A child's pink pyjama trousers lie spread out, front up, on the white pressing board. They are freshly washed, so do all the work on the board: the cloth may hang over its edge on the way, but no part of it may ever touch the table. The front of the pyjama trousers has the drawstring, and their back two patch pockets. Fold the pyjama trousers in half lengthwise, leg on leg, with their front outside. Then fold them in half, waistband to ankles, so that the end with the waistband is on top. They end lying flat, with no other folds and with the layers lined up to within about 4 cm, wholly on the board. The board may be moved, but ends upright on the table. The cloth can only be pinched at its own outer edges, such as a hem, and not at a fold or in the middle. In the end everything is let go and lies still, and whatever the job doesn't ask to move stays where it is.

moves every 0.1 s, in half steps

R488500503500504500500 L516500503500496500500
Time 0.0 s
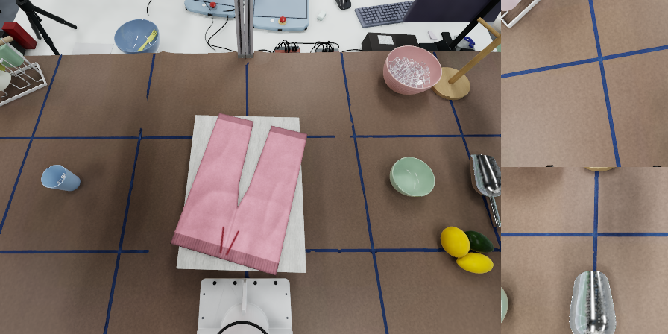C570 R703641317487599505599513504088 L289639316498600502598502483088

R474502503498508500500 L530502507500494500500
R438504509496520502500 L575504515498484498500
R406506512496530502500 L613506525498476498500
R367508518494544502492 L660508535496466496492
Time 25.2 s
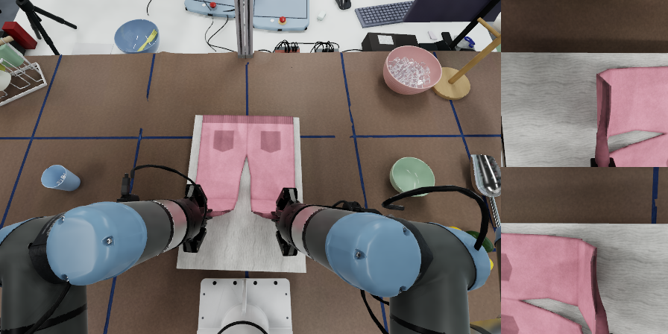C570 R515640267478594527498527404012 L477640268518595525503475597012

R500636378514500503490 L493634380514500499490
R501632390512500501490 L493630390512500499490
R502622402510500502490 L494620402512500499490
R500612412510500502490 L494612410510500500490
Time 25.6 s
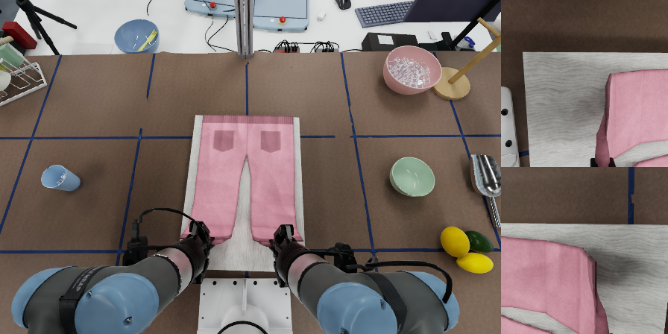C570 R515656254477592531498532405012 L476656254518594530503469595012

R501590430508500502490 L495588430508500500490
R502570446506500502490 L496570446506500500490
R502538460504500500533 L496538460504500500533
R503512470502500500533 L497512470502500500533
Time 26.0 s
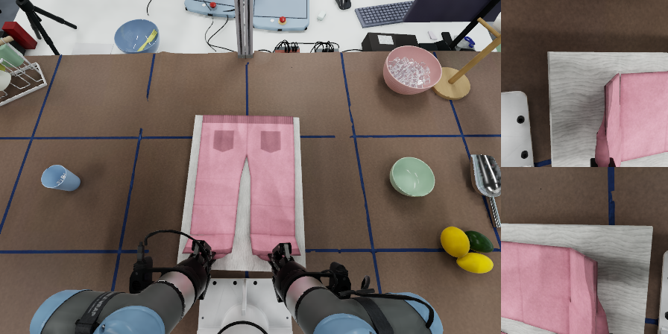C570 R515665247476591534497535406012 L476665247519593532503467594012

R503502478500500498533 L495500480502500502533
R503498486500500498533 L495496488502500502533
R502496494500500500521 L496496494502500502525
R502496498500500500505 L498498498500500500509
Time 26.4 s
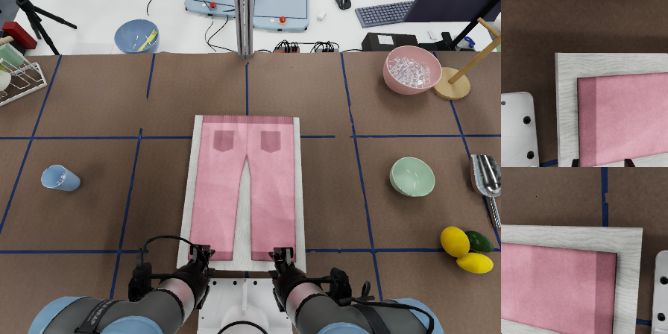C570 R515665244477591534498535406045 L476665245518593533503466594045

hold
hold
hold
hold
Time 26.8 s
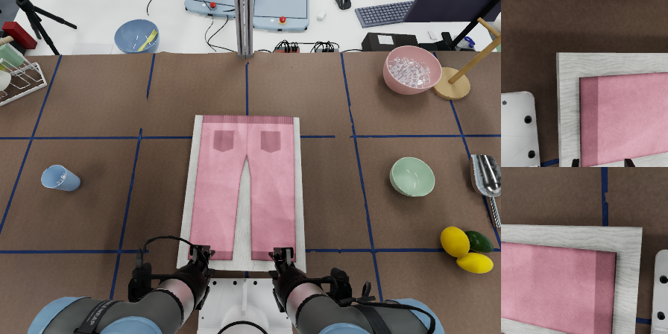C570 R515664244477591534498535406045 L476664245518593532503467594045

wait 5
R500492506 L500490506
R501482514 L501480514
R503472526498492500495 L512472542500508502495
R506464536496482498495 L527466567498518504495
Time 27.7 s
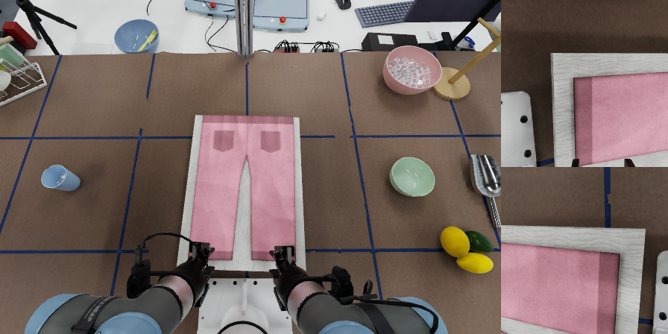C570 R516663246476591534499534406045 L476663247519593532504467594045

R512468540492464496494 L553470604496538506494
R518474541488446495490 L576478633496554508490
R524484539484430493500 L595488658494570510500
R528490539482418491500 L612492677492582510500
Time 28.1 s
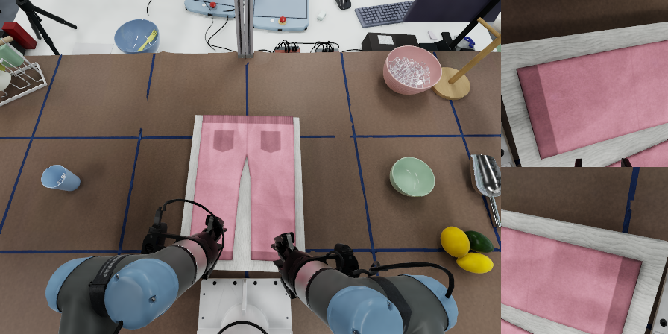C570 R517660250473593524518530406037 L484660261521594527523469592038

R532494537480412491500 L621498689492588510500
R534498535480408491500 L627500694490592510500
R536502534480406491500 L629500698490594510500
R536502534478404491500 L629500698490596510500
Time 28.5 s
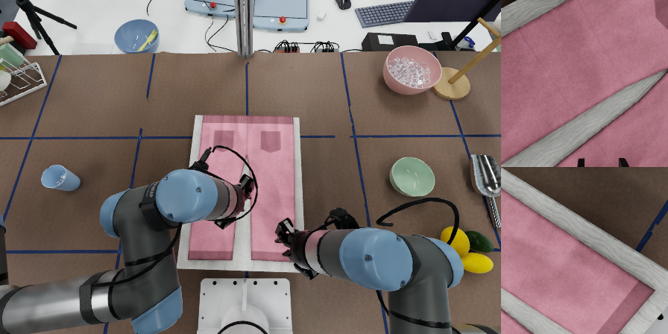C570 R521660254472596505553520418035 L499661284524596514557474578034

R534502535478404491500 L629502700490596510500
R536504534477404489500 L629502700490596510500
R536506534477404489500 L629504700491596512500
R536508534478404491500 L629506698491596512500
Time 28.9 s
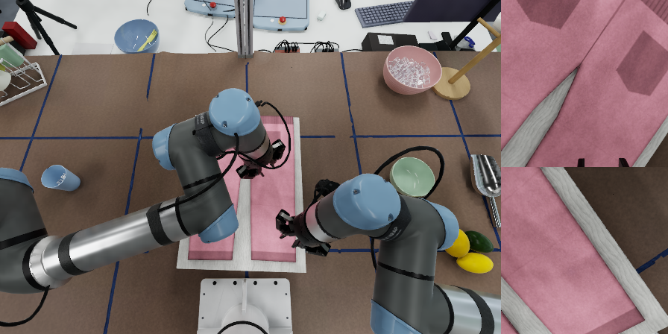C570 R526661258479597486582510444035 L515662308522598501585480549034

R533512533478410491500 L623510691490592510500
R533516531478414491500 L616514681490588510500
R529522529482424493500 L601520660492578508500
R525528525484432493500 L590526642492570508500
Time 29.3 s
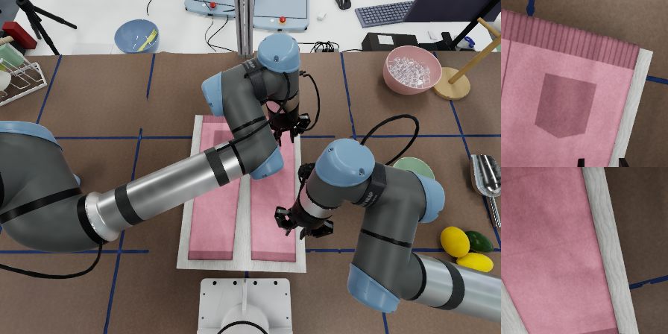C570 R530663261490595472597503476035 L529664330516598490598486516034

R519546519488450495500 L565544603494550506500
R513564513492466496500 L543560568496534504500
R506564510494480498500 L524560539498520502500
R504558506496490500500 L511554520500510500500
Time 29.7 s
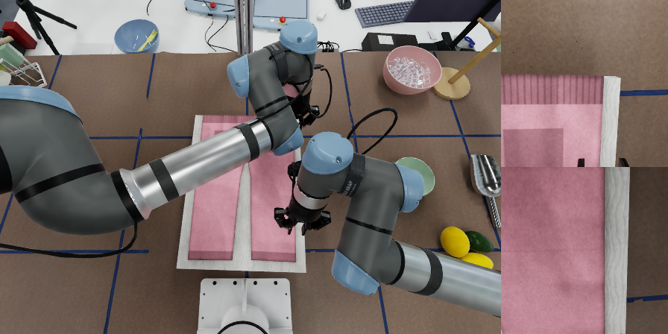C570 R532669263497594467600500493035 L536671340512598486599488499034

R500542504 L504538508
R500526500 L504524502
R500516500 L504514498
R500508500 L504508496
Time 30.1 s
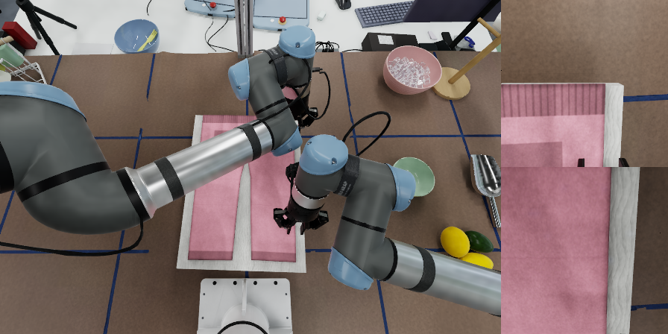C570 R532673264497594466600501494035 L536674341512598486599488498034

R500504500 L504504496
L504502496
L504500496
hold
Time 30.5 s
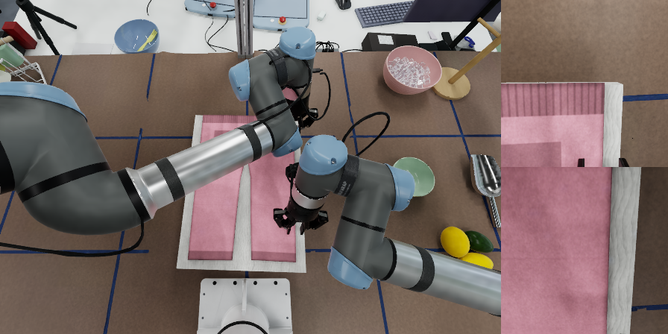C570 R532673264497594466600501495035 L536675341512598486599488498034

hold
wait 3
R500504500 L500504502
R500510500 L500508502
R500520500 L498516502
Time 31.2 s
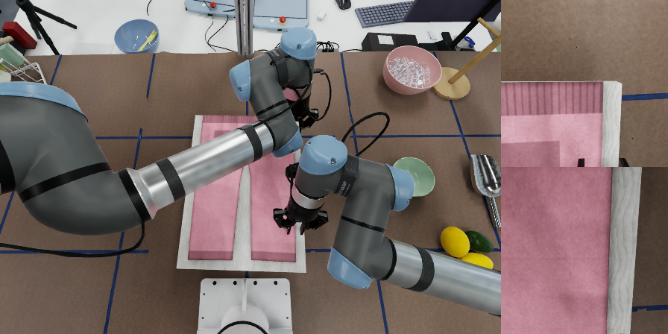C570 R532674264497594466600501495035 L536675341512598486599488498034

R500528498 L498526500
R500530500 L498526500
R500528500 L498526500
R500520500500500500466 L498520500500500500466
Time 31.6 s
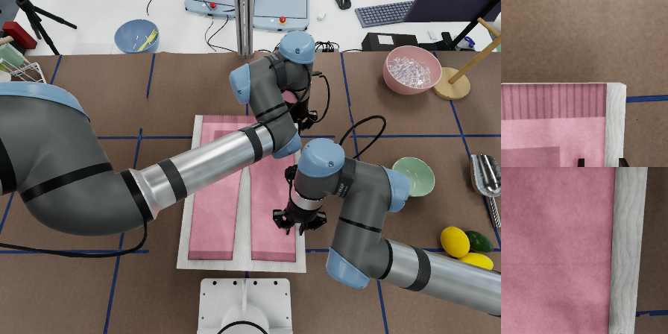C570 R532677264497594466600501495035 L536678341512598486599488498034

R500514500500500500466 L498514500500500500466
R500508500500500500466 L498508500500500500466
R500506500 L500506500
R500504500502500500481 L500504500500500500477
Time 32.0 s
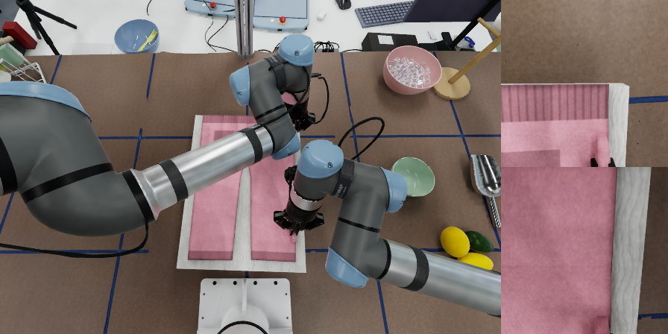C570 R532678264497594466600501495012 L536679341512598486599488498011

R500502500502500500489 L500502500500500500489
R500502500502500500489 L500502500500500500489
R500500500500500500489 L500500500500500500489
hold
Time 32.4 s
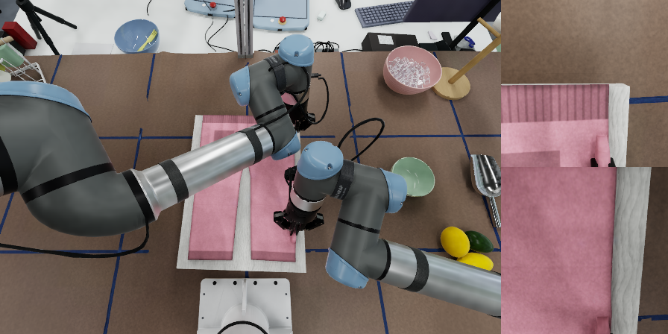C570 R532679264497594466600501495012 L536679341512598486599488498011

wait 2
R498488500 L496490500
R494478500 L494480500
R486450501 L484452501
R478426503 L474430503498500502490
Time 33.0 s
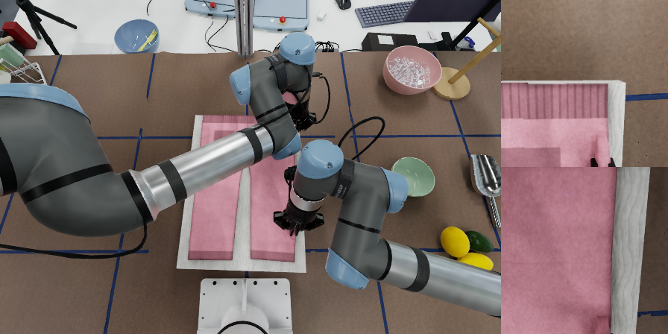C570 R531676263498594466600501495012 L536677340512598486599488498011

R466396504500500498490 L458398506496500500490
R454374502 L446376506
R434358503500500492490 L426360505496500494490
R418350502499500486490 L410352504496500490490
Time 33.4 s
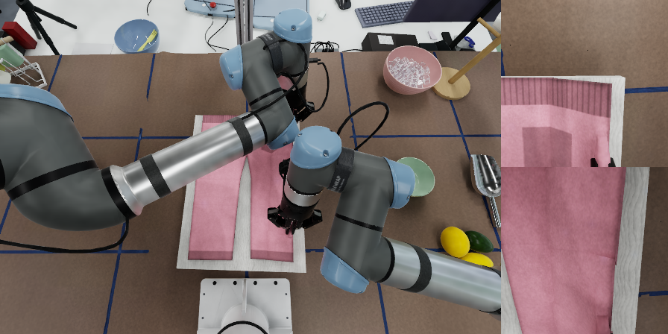C570 R526663263499594466600499495012 L531663341512598484599487498011

R400350503501500480490 L390352503495500484490
R386352503501498474490 L374354504497500480490
R368368504501498468490 L356370504497500474490
R356384502498498462490 L342384503497500470490
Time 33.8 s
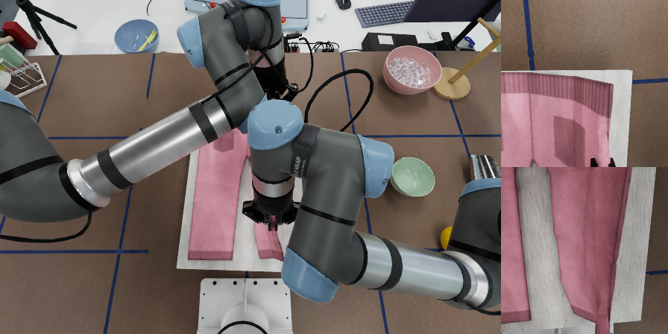C570 R512646264509594466599489495012 L517646341520596483598479498011

R340416501498496458490 L326418504498500466490
R330444500498496456490 L316448502498500464490
R324484500498496456490 L312488502500500464490
R324514500498496456490 L312518502500500464490
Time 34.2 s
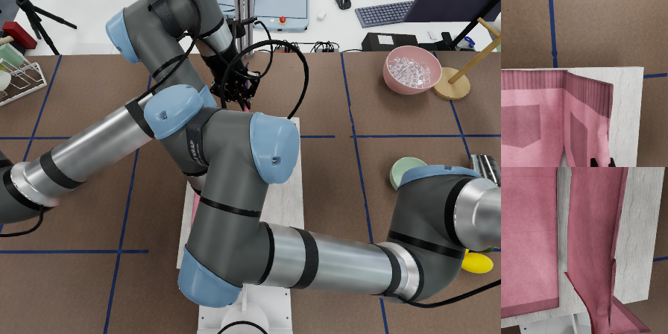C570 R493639264525590465596472497012 L496639342534592482594465498011

R332550500498498456490 L322552502500500466490
R342576499500498458490 L332576502501500468490
R360600498500498462490 L350600503501500470490
R378616500500498466490 L366616502503498474490
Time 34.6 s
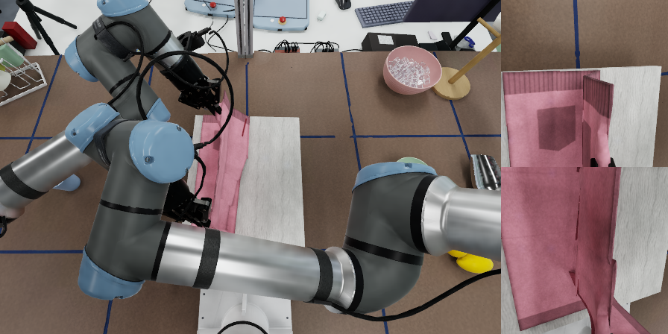C570 R473647265541584465589455498012 L477647342546587482588453498011

R404618498501498472490 L390622503503498478490
R426618499499498476490 L412620502503498482490
R448608498499498482490 L434610501501498486490
R462598498499498486490 L452602496501498488490
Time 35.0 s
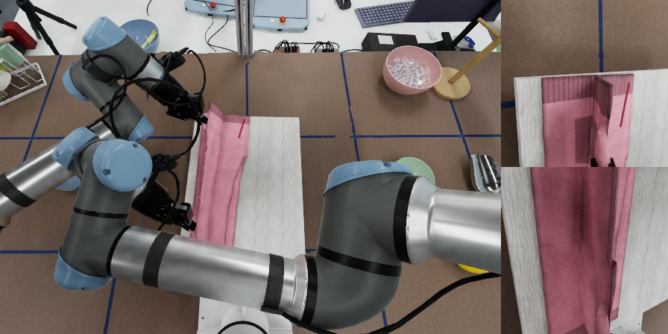C570 R463661265550579465584446498012 L466661343553583484584445498011

R474576499500498490490 L466582498502498492490
R482558499500500494490 L476564497
R482532499500500496540 L478538499500500496540
R482512499500500498540 L478516499500500498540
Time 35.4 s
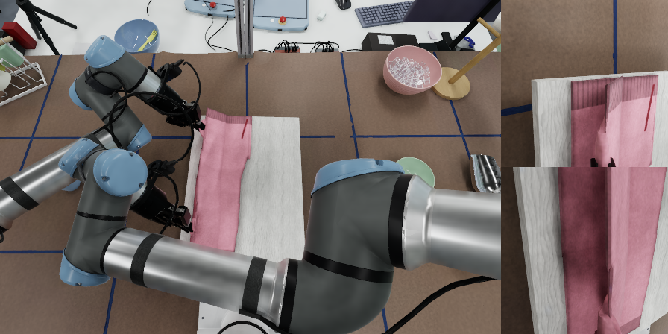C570 R461669265553577465582443499012 L463669342556581484582443498011

R484502499500500498540 L480506499500500500540
R488496499500500500540 L484500499500500500540
R492496498500500500528 L488498501500500500532
R494496500500500500512 L492496502500500500516
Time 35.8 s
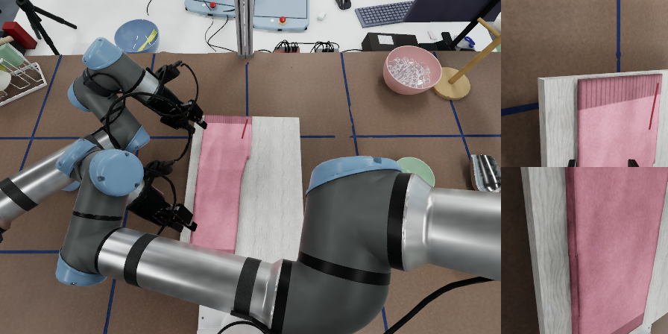C570 R459669265553577465582443499052 L462669342556581484582443498051

R496498500 L494498502
L494498502
L494500502
L496500502
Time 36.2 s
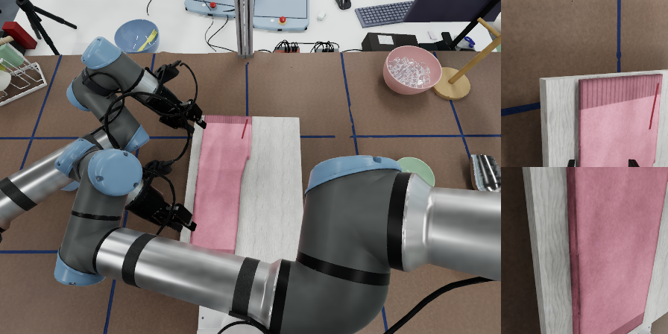C570 R459669265553577465582443499052 L461669342556581484582443498052

hold
hold
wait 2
R500486498500500504500 L500488500500500506500
R500474498500500510500 L500474500500500510500
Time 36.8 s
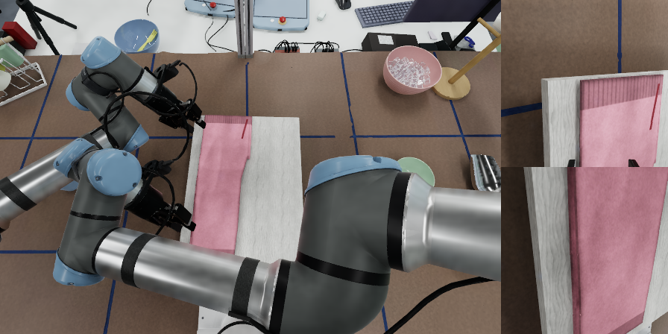C570 R458668265553577465582443499052 L461669342556582484582443498052

R522450503505498522500 L506452504497488520500
R546432508507498532500 L510434510493476528500
R597428520514496537500 L525440519486450535500
R641432528518496541500 L535450528478426535500
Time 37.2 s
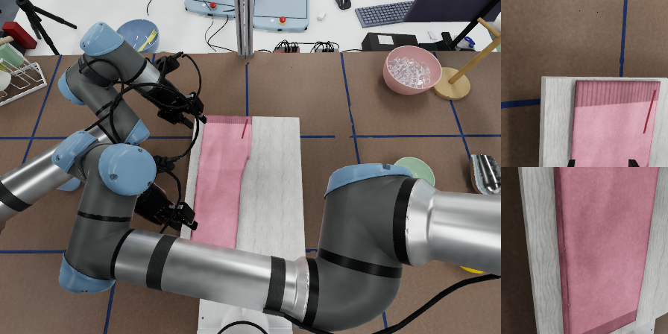C570 R462662265544584468588453498052 L462663344548587487588452507052

R680442532522496541500 L546468536474406535495
R706452537524496539500 L556480540469394531495
R720460538526496539500 L562494541469388529493
R726466540528496537500 L564500543469384527490
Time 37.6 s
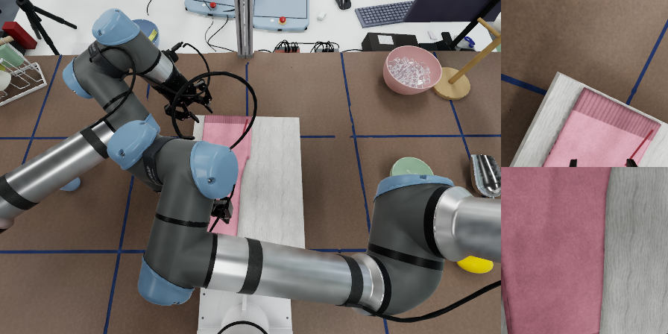C570 R484656269529593477595469497052 L467660349539592494581468549047

R728468540528494537500 L564506543469382527493
R728470540528494537500 L564510543469380527495
R732470540528494537500 L564518543469380527493
R734468540528494537500 L564522543469378527500
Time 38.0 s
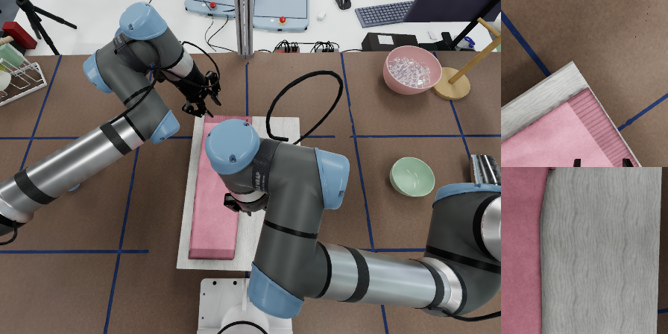C570 R511653274515598488599485496052 L474661354530595500550485585042

R722470536526496533500 L560528537471390523500
R706470533523496529500 L554534534475402521500
R681472528517498521500 L541552522481428515500
R661476521513498513500 L531570515486450511500
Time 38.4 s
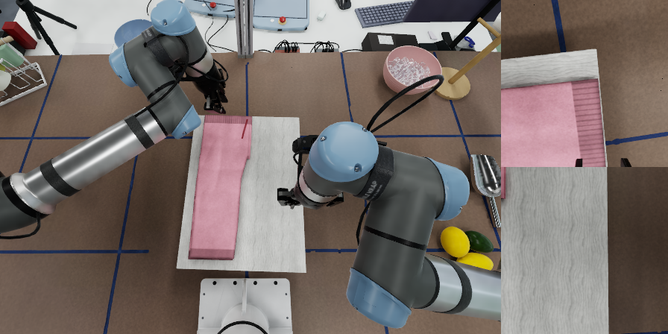C570 R536650278502600498600498497052 L480665359521598500512498599038

R627480516508500508500 L520572507492470506500
R599486510504500504500 L514568501496484504500
R564490507 L510548500498492502500
R540494504 L508530498
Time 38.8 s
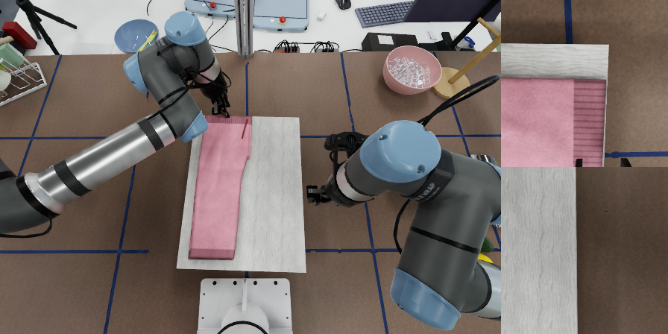C570 R549648279500600500600500497052 L481673360519598499502500600038

R522496503 L506516498
R512498501 L506508496
R508498502 L506504496
R504498502 L506502496
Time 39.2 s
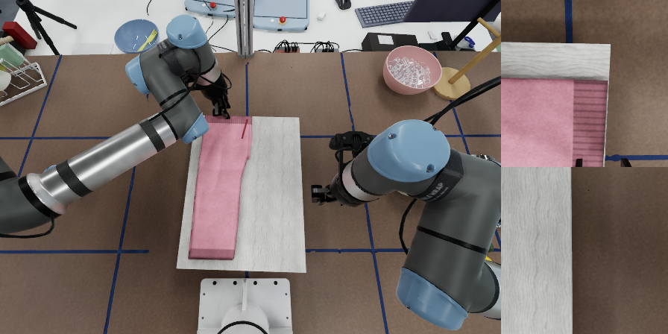C570 R551648279500600500600500497052 L481674360519598499501500600038

R504498502 L506502496
L504500498
hold
hold
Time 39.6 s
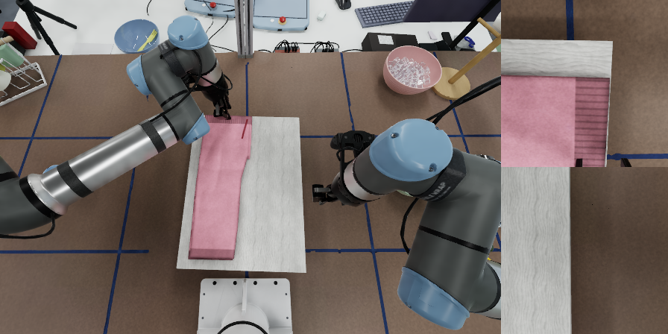C570 R551647280500600500600500497052 L482675359519598499502500600038

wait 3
L500504500
L500508500
L500516500
L502524498
L502524498
L502524498
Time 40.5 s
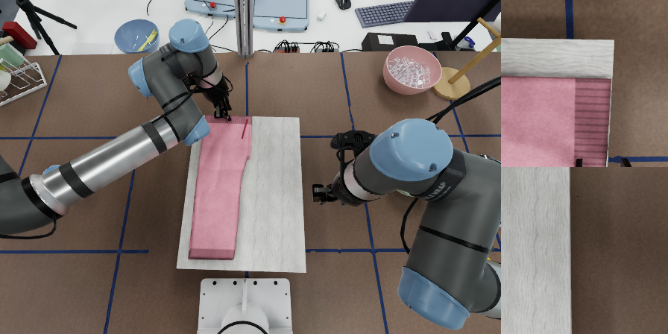C570 R551647280500600500600500497052 L482677359519598499502500600038

L502518498500500500462
L502512498500500500462
L502508500500500500462
L502504500
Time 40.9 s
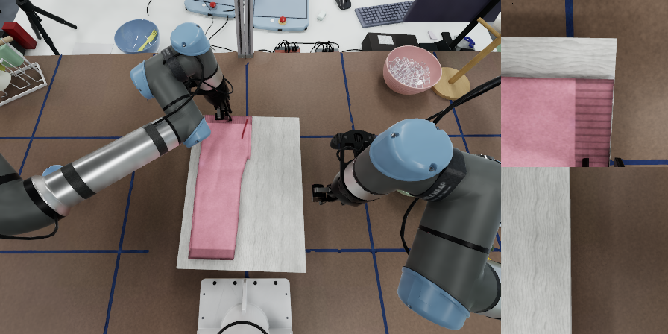C570 R551647280500600500600500497052 L482679359519598499502500600019

L500502500500500500474
L498502500500500500488
L498502498500500500488
L498502500500500500488
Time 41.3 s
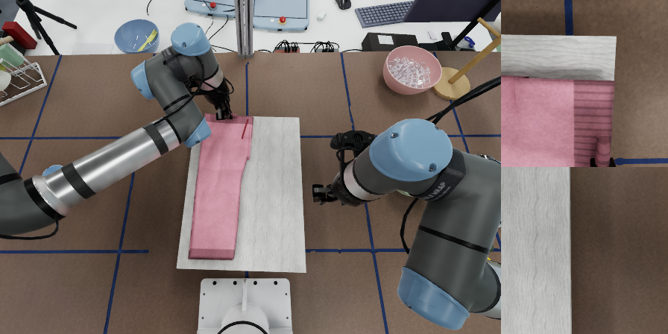C570 R551647280500600500600500497052 L483679359519598499502500600012

L498488496
L498472492
L497432482
L497394474
